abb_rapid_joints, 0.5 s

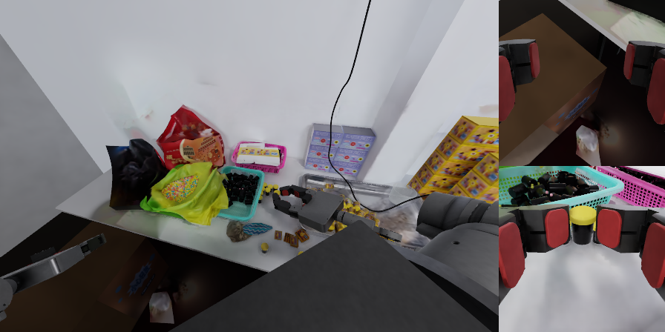R joints 65 -63 77 102 -26 0 -137, 588 -405 104, 90 29 -33, 31 -95 1, 9. L joints -101 -115 93 -123 23 85 8, 707 428 104, 73 2 -68, 2 -100 -1, 106. Torso joints 559. Base. Head -27 38. Camera 127 -28 756, 70 -34 -63, -45 -89 -2
T_ROB_R: MoveAbsJ [64.7,-63.4,76.8,102.1,-25.8,-0.3,-137.0], vmax, fine, tool0;
T_ROB_R: g_MoveTo 9.2;
T_ROB_L: MoveAbsJ [-100.7,-115.2,92.5,-123.4,23.4,85.0,8.2], vmax, fine, tool0;
T_ROB_L: g_MoveTo 106.0;
Set_torso [559.1];
Set_base [0.0,0.0,0.0];
Set_head [-27.0,38.1];

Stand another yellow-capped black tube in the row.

T_ROB_R: MoveAbsJ [54.2,-65.7,87.0,97.1,-40.5,24.2,-132.4], vmax, fine, tool0;
T_ROB_R: g_MoveTo 3.5;
Set_head [-26.9,37.9];
